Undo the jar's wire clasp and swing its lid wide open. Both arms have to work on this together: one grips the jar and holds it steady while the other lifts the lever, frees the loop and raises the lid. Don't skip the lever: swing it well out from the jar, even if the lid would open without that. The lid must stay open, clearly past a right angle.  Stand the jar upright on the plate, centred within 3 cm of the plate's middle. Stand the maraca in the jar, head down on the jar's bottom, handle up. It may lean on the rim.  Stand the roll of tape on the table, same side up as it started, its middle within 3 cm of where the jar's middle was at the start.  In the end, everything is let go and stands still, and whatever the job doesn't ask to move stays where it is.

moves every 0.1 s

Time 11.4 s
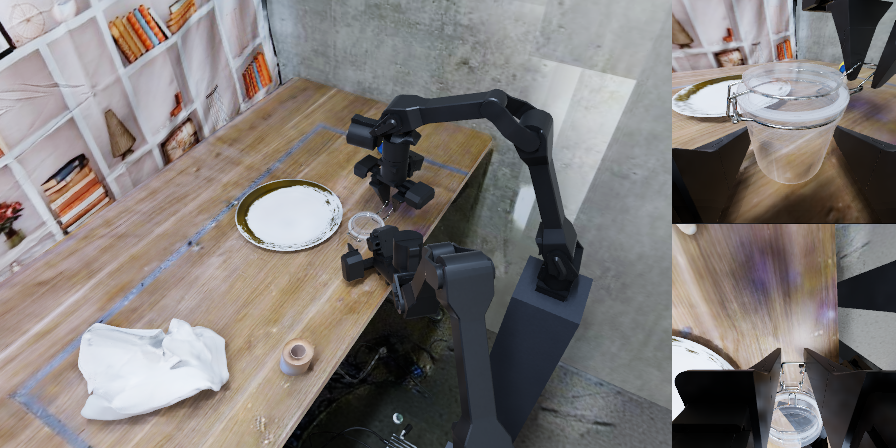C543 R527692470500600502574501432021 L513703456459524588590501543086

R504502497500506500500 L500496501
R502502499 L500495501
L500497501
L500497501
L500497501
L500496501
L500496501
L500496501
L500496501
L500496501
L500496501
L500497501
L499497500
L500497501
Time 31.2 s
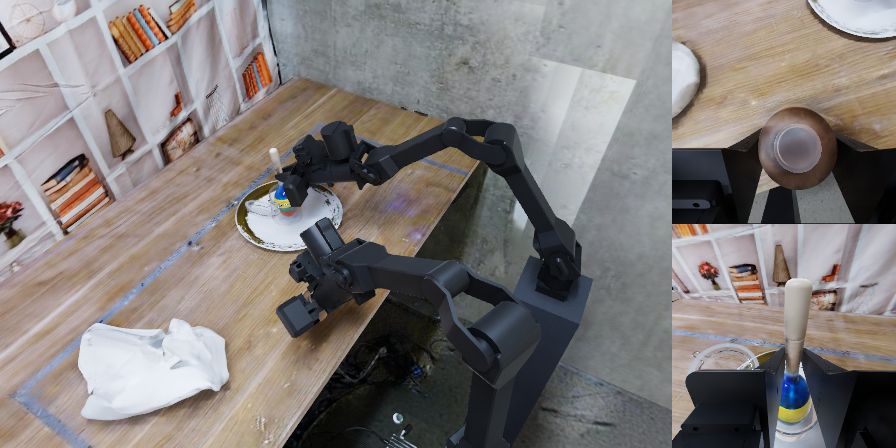C543 R462678483412535532534500594014 L486695401466587536575502566048

L507499513
L503500505
L502500502
hold
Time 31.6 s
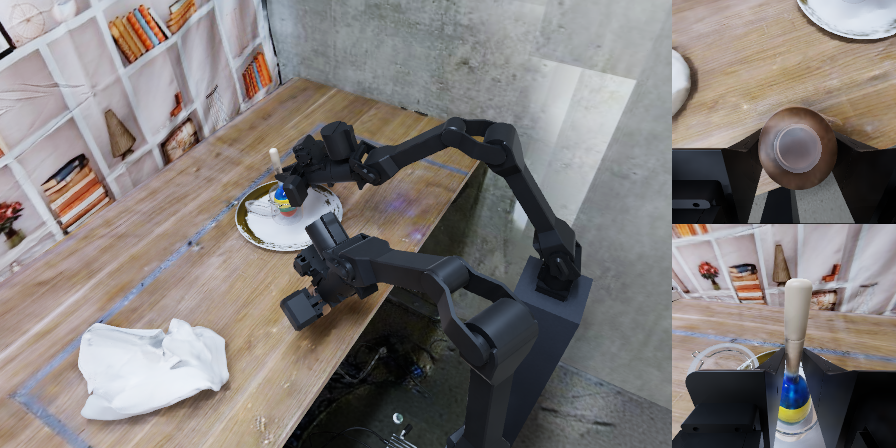C543 R462678483412535532534500594014 L487695403467587536576502565048

hold
hold
R501500500500500500537
R500500500500500500537
R500501501500500500530
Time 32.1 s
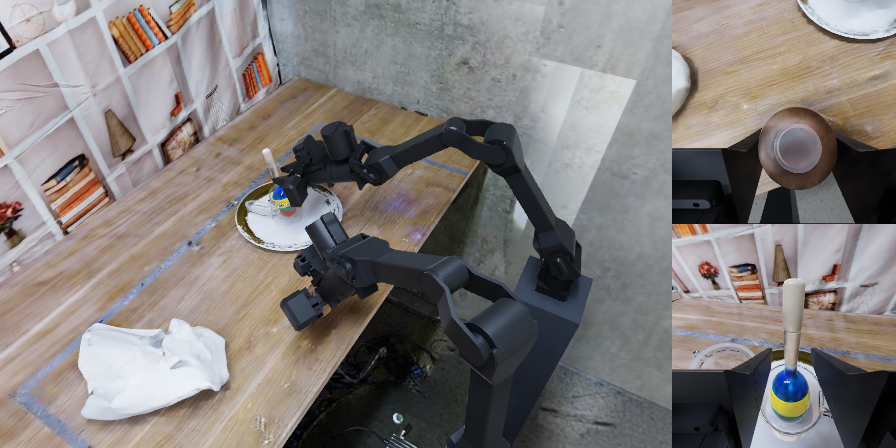C543 R462678483412535532534500594047 L487695403467587536576502565048

R500500500500500500509
hold
hold
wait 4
R505498498
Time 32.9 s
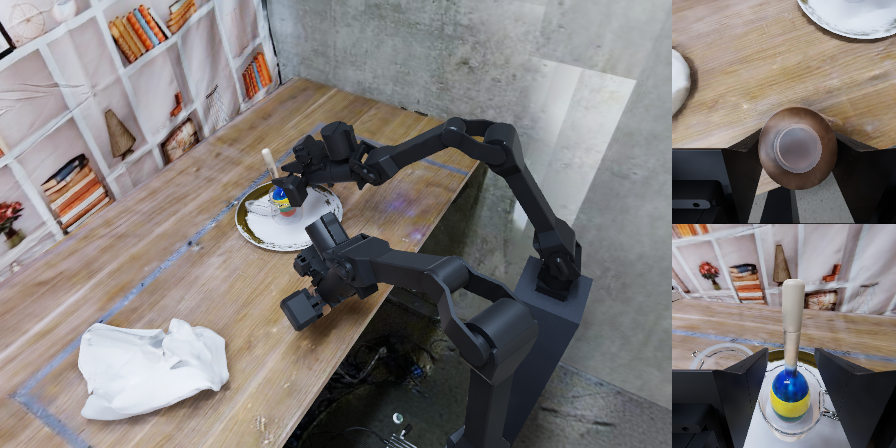C543 R462679482412535531534500594049 L487695403467587536576502565048

R511495496
R525489491
R536483487
R546480494500502500500 L500499508500502500500
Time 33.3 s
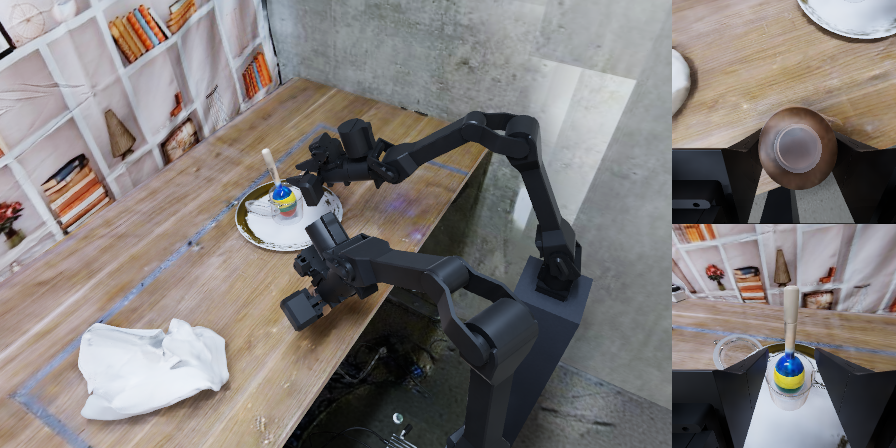C543 R470675479412535531534500594049 L487695403467587536576502565048

R551479504500504500500 L501497516500504500500
R548484526500509500500 L504494535500507500500
R541487541500512500500 L507493550500510500500
R539490549500513500500 L514494562501513500500
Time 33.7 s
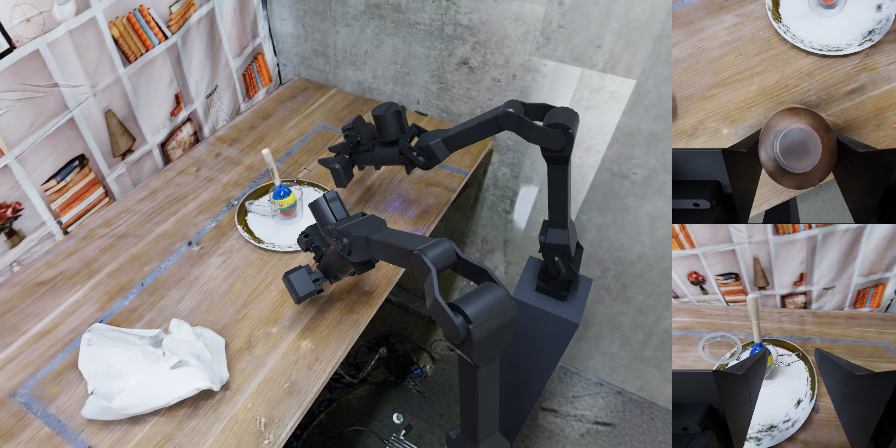C543 R491667490416535542545500589049 L489693419471587539582502557048

R539490549500513500500 L518495565501514500500
R534490544500512500500 L525498565500514500500
R531491540500511500500 L529501563500513500500
R525493531500508500500 L531504555500512501500
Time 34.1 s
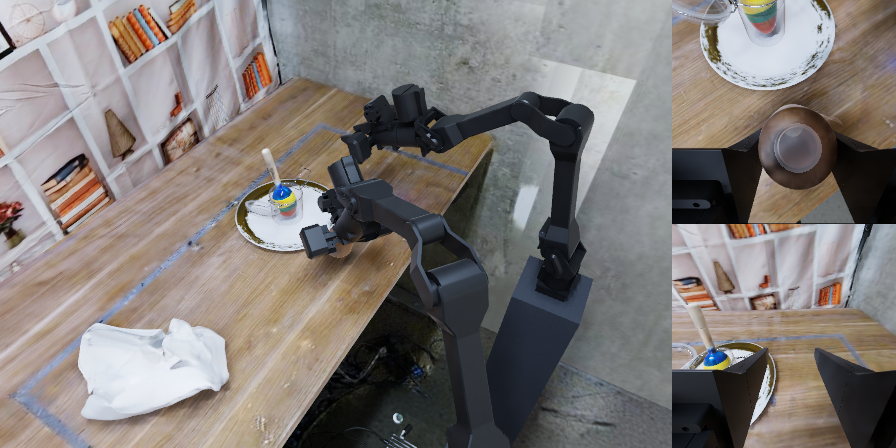C543 R504664507424535555559500581049 L499693444479587544591502541048

R520493525500507500500 L531505550500512501500
R513495517500505500500 L525514537500509500500
R507497510 L520521527500507500500
R504498505 L511525515500503500500
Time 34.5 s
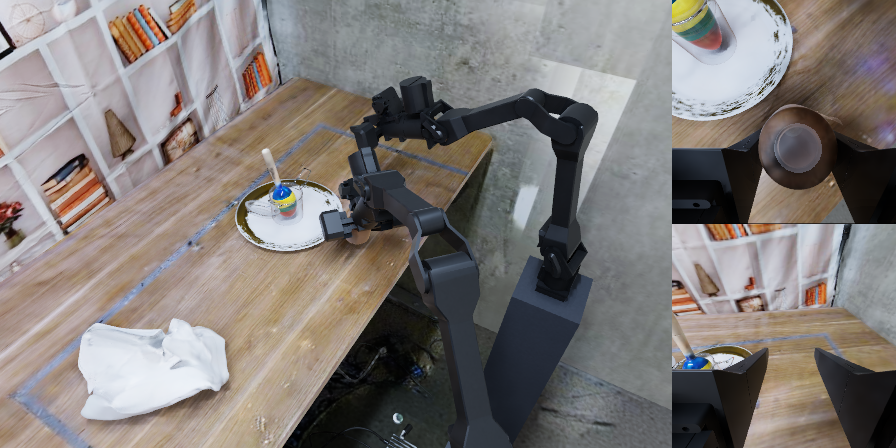C543 R508663513428535559563500577049 L508699457484587546595502530048

R502498502 L505524508
L501518502
L500512500
L500505500
